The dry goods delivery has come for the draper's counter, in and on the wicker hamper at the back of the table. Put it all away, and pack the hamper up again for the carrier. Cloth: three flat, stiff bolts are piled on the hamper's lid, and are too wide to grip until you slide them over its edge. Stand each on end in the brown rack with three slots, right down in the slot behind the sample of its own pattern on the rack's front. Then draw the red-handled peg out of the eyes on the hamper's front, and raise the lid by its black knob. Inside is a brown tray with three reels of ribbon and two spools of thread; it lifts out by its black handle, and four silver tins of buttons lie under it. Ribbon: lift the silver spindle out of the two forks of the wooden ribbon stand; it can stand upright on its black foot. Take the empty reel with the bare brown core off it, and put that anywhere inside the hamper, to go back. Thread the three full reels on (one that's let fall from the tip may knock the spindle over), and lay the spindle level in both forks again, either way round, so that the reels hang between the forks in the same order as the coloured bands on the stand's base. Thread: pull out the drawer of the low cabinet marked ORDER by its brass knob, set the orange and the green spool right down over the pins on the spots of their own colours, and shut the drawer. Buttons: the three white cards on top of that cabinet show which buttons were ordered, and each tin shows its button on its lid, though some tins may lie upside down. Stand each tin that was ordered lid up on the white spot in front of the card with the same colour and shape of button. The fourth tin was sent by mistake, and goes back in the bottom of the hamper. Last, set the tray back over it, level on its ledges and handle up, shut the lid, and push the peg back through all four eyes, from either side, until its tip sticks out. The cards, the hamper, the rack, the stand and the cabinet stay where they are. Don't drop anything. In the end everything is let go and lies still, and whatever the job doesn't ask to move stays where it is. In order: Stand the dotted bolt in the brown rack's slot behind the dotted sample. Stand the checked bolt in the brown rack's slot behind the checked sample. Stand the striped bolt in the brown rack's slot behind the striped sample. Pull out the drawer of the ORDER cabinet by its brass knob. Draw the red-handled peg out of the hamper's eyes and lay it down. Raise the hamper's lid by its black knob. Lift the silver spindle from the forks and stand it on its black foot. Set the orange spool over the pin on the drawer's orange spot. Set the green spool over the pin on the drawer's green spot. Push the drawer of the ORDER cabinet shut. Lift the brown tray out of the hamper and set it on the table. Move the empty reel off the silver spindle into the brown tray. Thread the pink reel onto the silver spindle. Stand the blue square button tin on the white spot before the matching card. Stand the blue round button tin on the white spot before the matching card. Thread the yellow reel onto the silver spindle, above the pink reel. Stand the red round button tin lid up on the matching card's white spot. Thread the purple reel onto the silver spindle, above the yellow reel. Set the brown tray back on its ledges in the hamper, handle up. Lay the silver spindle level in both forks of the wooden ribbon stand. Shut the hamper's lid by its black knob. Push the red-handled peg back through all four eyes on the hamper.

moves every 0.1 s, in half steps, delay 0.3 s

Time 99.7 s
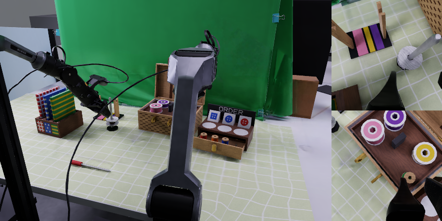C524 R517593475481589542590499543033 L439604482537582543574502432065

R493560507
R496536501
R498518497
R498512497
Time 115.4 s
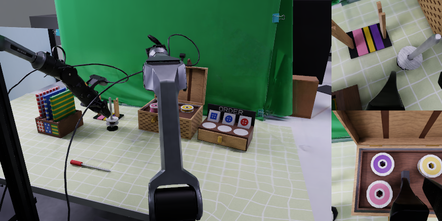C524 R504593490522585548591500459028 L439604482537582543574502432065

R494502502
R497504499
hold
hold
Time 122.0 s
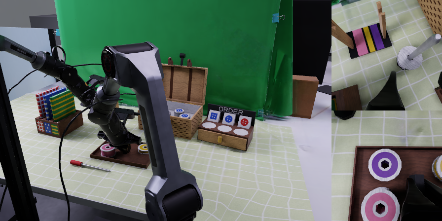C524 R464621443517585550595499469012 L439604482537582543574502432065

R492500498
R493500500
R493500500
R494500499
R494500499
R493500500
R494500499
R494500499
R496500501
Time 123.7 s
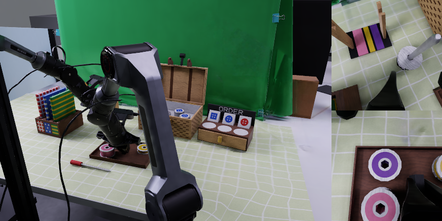C524 R464622444517585550595499469013 L439604482537582543574502432065

R507468500 L532540532
R507438500502504499500 L530540530
R507440500 L523526523
R515428504 L515512514
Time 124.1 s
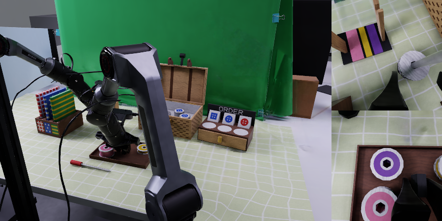C524 R463622443516585550595499470026 L443612486538582543574501433061

R522424504 L507500507
R525418505 L506494505
R536418514500502500500 L505494504
R548420520500500500500 L505494504
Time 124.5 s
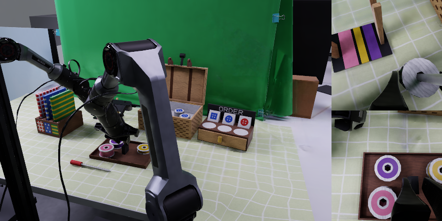C524 R463613444516585551595500470026 L445617489537582543574501433061

R550424524 L504496502
R558434531500498500505 L501498502
R565444538502496499505 L500500500
R567452541 L499502498498500501500
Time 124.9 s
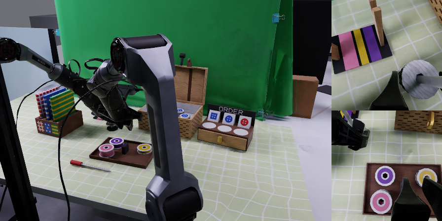C524 R466600447515585551596501471026 L446616489538582543574501433061

R573456542501496497500 L498502497498500501479
R575458543 L496502498498500501479
R573466539496496498500 L496504498498500501489
R573466539 L498504497498500501492
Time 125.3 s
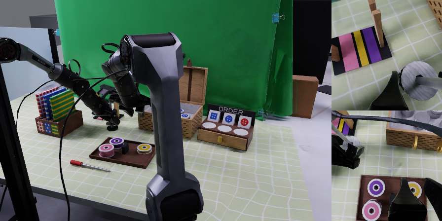C524 R475592454514584552596500473030 L446616490538581544574501433056

R572468541496496498500 L496502498498500501492
R570470539499496498500 L496502498498500501492
R572468541499496498500 L496504498
R573466542499496498500 L499502498
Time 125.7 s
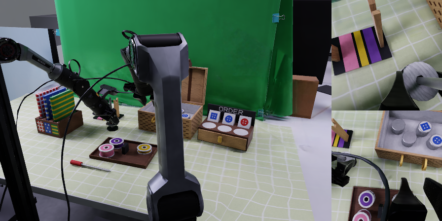C524 R486586461513585552597500475030 L446616490538581544574501433049

R570466542497496499500 L497502499
R547480523 L498486497
R526492509 L497468495
R509500499 L495444493
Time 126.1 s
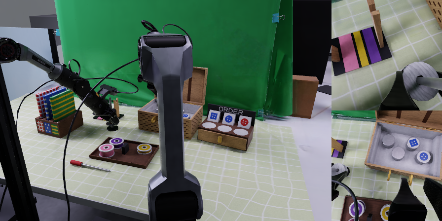C524 R497580469512584552598500478030 L446616490538581544574502432049

R506502498 L499420496
R506500498500500500500 L503404501
R503500501 L504398499
L503400498
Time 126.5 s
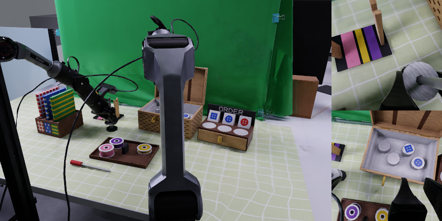C524 R500578471511585552598500479030 L445613488537583542574501433049

L504400495
L503400493
L504398492501502497490
L513422467
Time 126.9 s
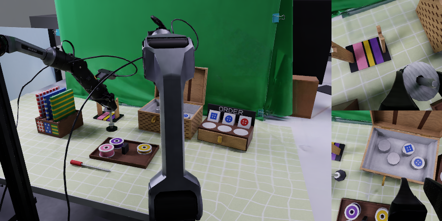C524 R500579471511585552598500480030 L445599489537583543574501433049

L524444440500502500490
L524466443
L525492441503502501490
L525512441
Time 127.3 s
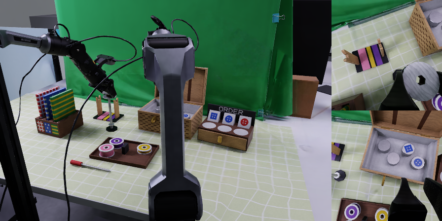C524 R501579471511585552598500480030 L447586486538583542574501432049

L532522437503502498490
L538522435504504495490
L539518437505504494490
L538516435505504494490
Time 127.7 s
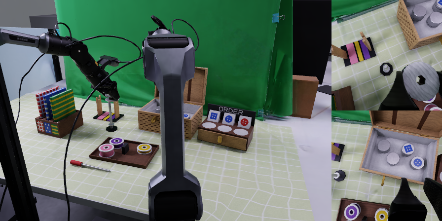C524 R501579471511585552598500480030 L451586475537584540572501431049

L538518435507504495490
L540522434505504497490
L540526434504504495490
L528516456504504495490
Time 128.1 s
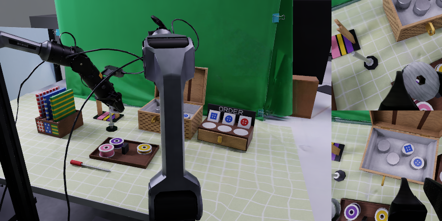C524 R501579471511585552598500480030 L457592464538584539571501429049

L527522455
L531528447502504499490
L538534435
L539538430502506499490
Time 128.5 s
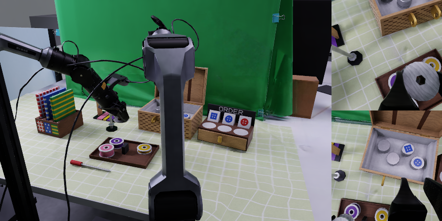C524 R501579471511585552598500480030 L462596454539583539569501428049

L539538430502506499490
L539536430502506499490
L534548440
L528556452
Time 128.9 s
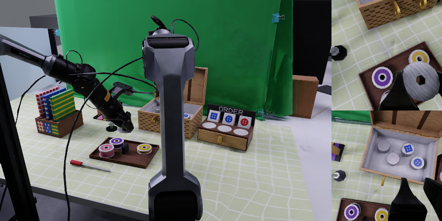C524 R501579471511585552598500480030 L467601443540583539568502427049

L521554466
L512550482
L507542493
L506538498
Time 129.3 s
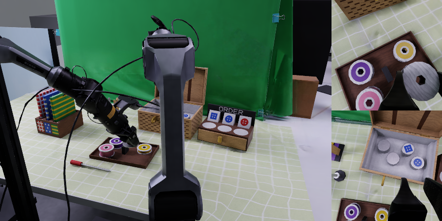C524 R501579471511585552598500480030 L472609434540583539567502426049

L504532499
L504524499
L503520498
L503520498
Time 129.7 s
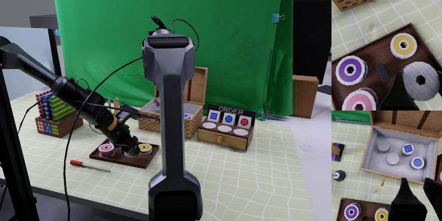C524 R501579471511585552598500480030 L473615433540583539567502426049

L503520498
L503522498
L505520497501504497490
L503514498
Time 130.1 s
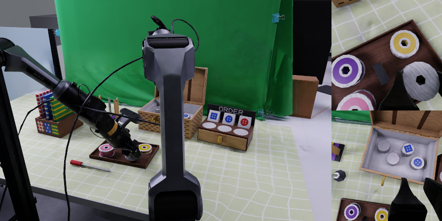C524 R501579471511585552598500480030 L473618433540583539567502426049

L503508498
L502504499
L500504500
L499506498
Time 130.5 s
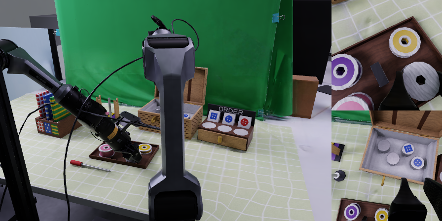C524 R501579471511585552598500480030 L473621432542582539567502426049

L499506498
L500504500
hold
hold
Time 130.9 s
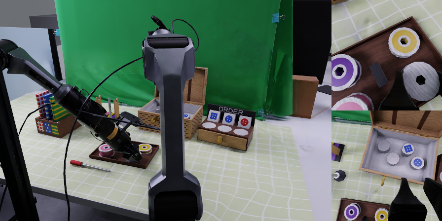C524 R501579471511585552598500480030 L473621432542582539566501425049

hold
R513510525503486498513 L500502500500500500514
R522522550506472498513 L500502500500500500512
R523520552506470498507 L500502500498500501508
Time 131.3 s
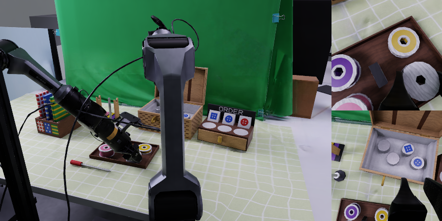C524 R501579471511585552598500480030 L473621432542582539566501425049

R525524558506466498509
R526526562508464497509
R522518553507468495505
R522526553505466497500 L502470499
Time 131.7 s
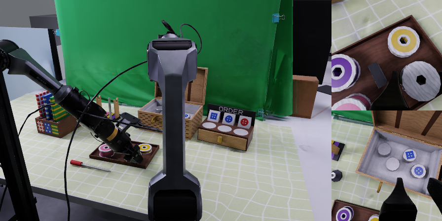C524 R504582478505584554600500491044 L473621432542582539566502425060

R522530557503462498500 L502442499
R521526544502468499500 L501440502502498499500
R514546531500474500500 L498428504
R510562525502480499500 L490426507503496498500
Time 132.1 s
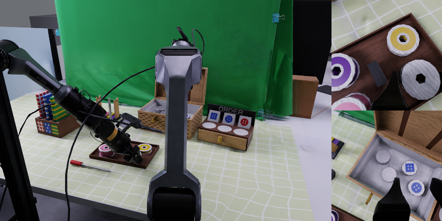C524 R509587487495582557600499509051 L473621431542583537565501424060

R508570526503480498500 L489422505
R506546520503486498500 L464436510502492499500
R502520511503492498500 L439454520502486499500
R499498506 L427470524501484502500
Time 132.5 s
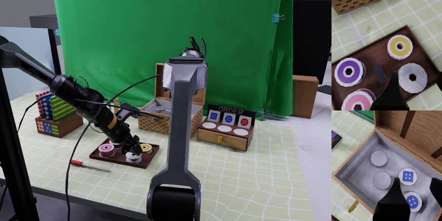C524 R512596493487582556597500523051 L473612432542582538566501425060

R499488506 L418484525500482500506
R498490504 L421488523502484499506
R498490504 L429490520503486498500
R498490504 L450490515503490498500
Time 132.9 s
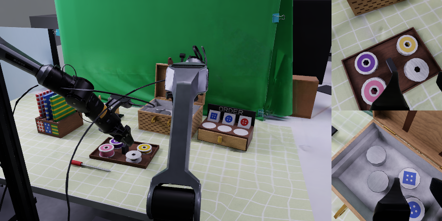C524 R513602494485582555596499527051 L465605433540583540569501428061

R498492501 L466498511503494498500
R497496499 L474506508
L477510506501498497500
R498498497498500501500 L482506505
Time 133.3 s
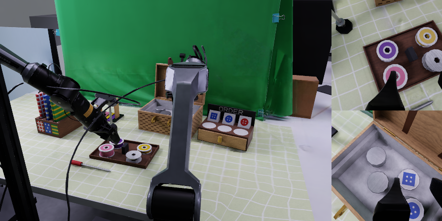C524 R513601495485582556596499527051 L454605436536583543574502433065

R498500497 L486502505502498496500
R498500497 L488500503
R498500497 L489500505502498496500
R498502497 L488502503
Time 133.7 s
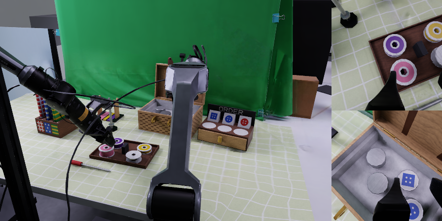C524 R513601495485581557596498528051 L450608436535583543575502434065

R498502497 L491500504501498497500
L495496503
L498492504
L499492503
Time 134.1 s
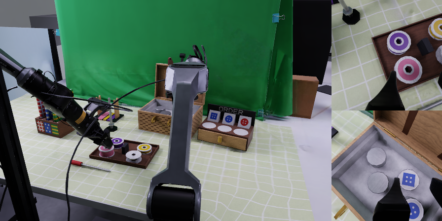C524 R512601495485581556596499528051 L448610437535583544576502435065

L499492503
L498492501
L498494501
hold
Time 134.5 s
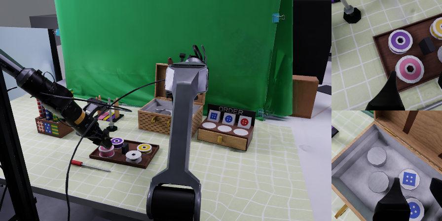C524 R512601494485582556596499528051 L448610437535583544576502435065

hold
hold
hold
R490520514 L505524507500500500496
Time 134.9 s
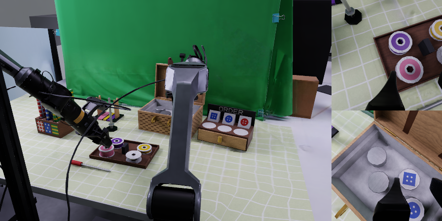C524 R512601494485582556596499528051 L448610437536582544576501435065

R483540529 L508546512
R486538526 L511564516
R491534516 L510574518
R500520507 L505554511
R503510508 L501532504
R502522506 L500516500
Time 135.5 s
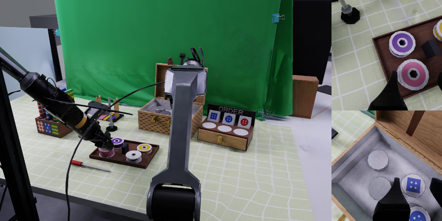C524 R510604497484582555596500528051 L449615439537581545577501436062

R502534506502498499500 L498512501
R502544503 L497510499
R500554500 L497508499
R499544498 L498504501501498504460
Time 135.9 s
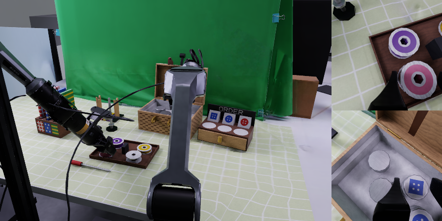C524 R510605498484581556596500528051 L450619440538581544576500435062

R501532497 L498504501499498503460
R498526494 L499504503501498502460
R498526494 L499504503501498502460
R497526492494500502500 L499504503501498502460
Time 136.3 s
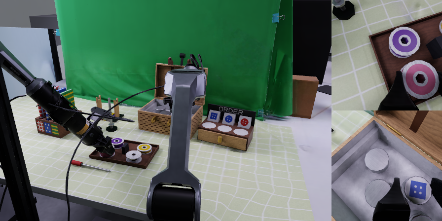C524 R510608499484580557596499529051 L450619440537582544576500435050

R497526492494500502500 L498504504
R498524494 L498504504
R498512497497500499460 L498504501
R499502498500500500460 L498504501
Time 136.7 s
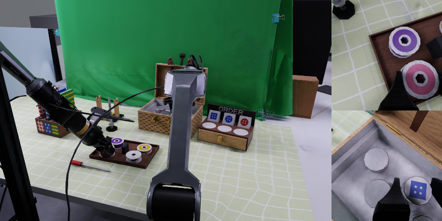C524 R510610498484581557596499529051 L450619440537582544576500435050

R500496500500500500460 L498504501
R500496500500500500460 L498504501
R500498500500500500460
L498472501
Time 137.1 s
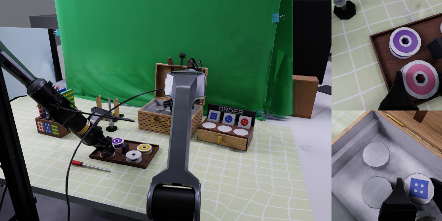C524 R510612498484582555596500528043 L450619440537582544577500436050

L498442501
L498430501
L497412517
L494408531500500493490
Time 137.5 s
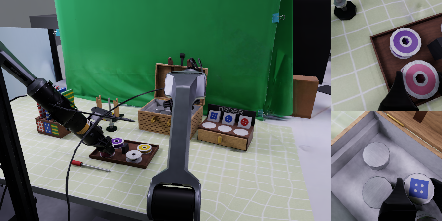C524 R510612498484582555596500528043 L449619441536582544576502436050

L492414535500502493490
R504476499 L487424548500502493490
R509454499 L485430559502504492490
R511436498502502499490 L483432567502506492490
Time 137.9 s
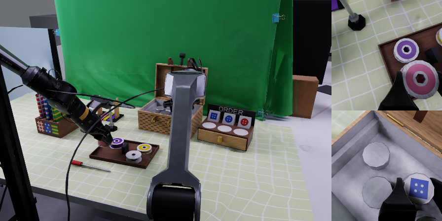C524 R510612498484582555596500528043 L448609443534583544577503436050

R508424490 L484432569503506491490
R502416482505504497490 L485430571503506491490
R497414475505502497490 L484428572504506492490
R490418468 L482428573504506492490
